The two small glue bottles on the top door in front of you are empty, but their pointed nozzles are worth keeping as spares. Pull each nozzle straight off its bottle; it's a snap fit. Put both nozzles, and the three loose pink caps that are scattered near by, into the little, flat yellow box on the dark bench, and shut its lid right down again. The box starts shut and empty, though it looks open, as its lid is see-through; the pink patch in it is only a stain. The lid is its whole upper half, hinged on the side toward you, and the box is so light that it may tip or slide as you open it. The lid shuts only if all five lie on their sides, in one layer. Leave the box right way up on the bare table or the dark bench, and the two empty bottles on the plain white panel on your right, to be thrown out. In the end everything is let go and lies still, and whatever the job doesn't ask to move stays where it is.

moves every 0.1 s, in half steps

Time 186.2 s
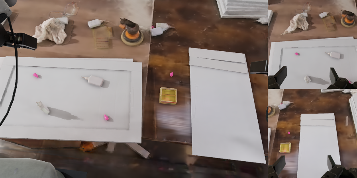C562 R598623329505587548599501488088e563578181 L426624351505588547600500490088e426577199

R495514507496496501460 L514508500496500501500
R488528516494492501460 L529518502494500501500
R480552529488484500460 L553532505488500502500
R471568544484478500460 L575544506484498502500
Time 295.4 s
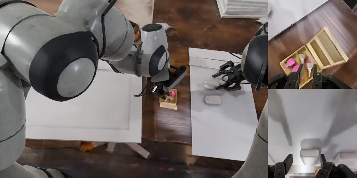C562 R605715372433574500501500400062e587584308 L546714353526593474429500430024e464574309

R500470500 L502470502498496502500
R493442493500504498500 L504464503495486507500
R486418484498506498500 L502458504489476511500
R485424480498506496500 L500462500489478511500
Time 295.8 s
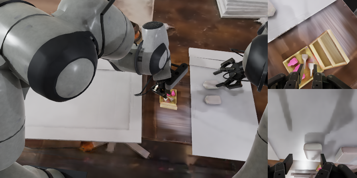C562 R606711374432573501501502400062e587583307 L547712354526593474432498427024e464573309

R464434454495510495500 L498468500490476515500
R442452429493514493500 L496474501488472518500
R430466414491516491500 L496476501488470520500
R420478408493520489500 L498476502488468520500
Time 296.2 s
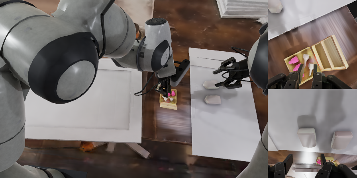C562 R600704369433574504495501400062e584574300 L547710354524593472443490419024e464573308

R415486406493522491500 L499478504488466520500
R413490406495524491500 L499478504486466520500
R413492406497526492500 L497480504487466522500
R414492408497526494500 L499482506487466522500
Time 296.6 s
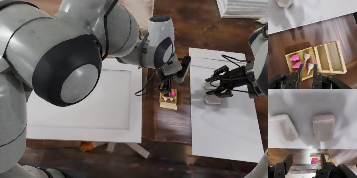C562 R590705360436576508487500401062e579566292 L548709354521593470455482412024e465573307

R414492408497526494500 L501486506489466522500
R416490408497526494460 L503490506489466522500
R416490408499526494460 L503494506489466522500
R414490410499526496460 L503496508489466522500
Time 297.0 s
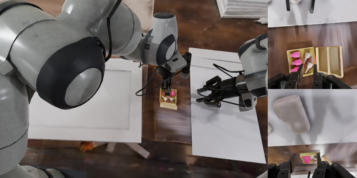C562 R579706350439578516475500403037e576559281 L548707355518593469473474407024e467573306

R412492409499526496460 L503498510489464522500
R412492409498524498471 L503498510489462524500
R425492417498518498478 L505498509489466522500
R429492418500518498492 L505498509489462524540
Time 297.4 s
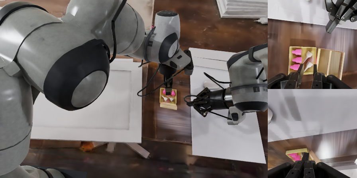C562 R567707340441578522464499407000e576554272 L548707355515593467492468406024e469575307

R433492422501518496500 L506498511487458526540
R438494423501516496500 L506498511488454530540
R442494425499512496500 L507498511488454532540
R455492435499508496500 L507498511490452532536
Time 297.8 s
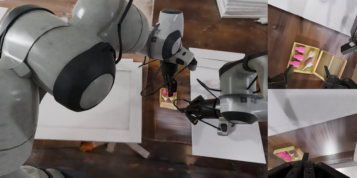C562 R559708334443578527455499411000e575552266 L548707356511593464517463409072e471577307

R469490446501504496500 L509500511490452532523
R480490458 L508500513490452534510
R489490465 L508500513490452534500
R494490469 L508500513490452534500
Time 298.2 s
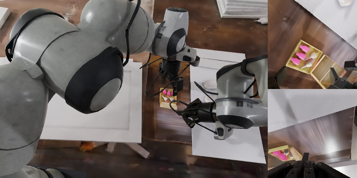C562 R556708331444578528454499411000e575552264 L549708357507592462543463418088e474580308

R494492471 L508500513492452533500
R494492471 L508500513492452533500
R494492471 L508498513492454533500
R493490475 L509498511494454535500
